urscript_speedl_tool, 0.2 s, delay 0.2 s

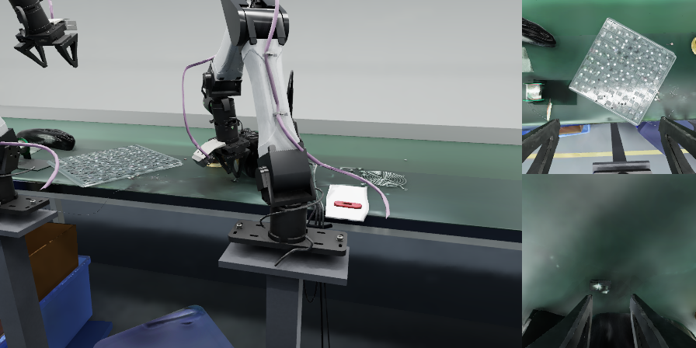R -74 311 952, 11 99 13, -61 -4 79, 33. L -524 37 1013, 13 89 44, 97 -2 -26, 90. Camera 337, 0 32 95, 100 0 0

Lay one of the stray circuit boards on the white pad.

speedl(in_tool([0.007, -0.008, 0.022, 0.08, 0.03, 0.00]), a=5) # right
rq_move(162) # right
speedl(in_tool([0.000, 0.000, 0.000, 0.00, 0.00, 0.00]), a=5) # left
rq_move(0) # left
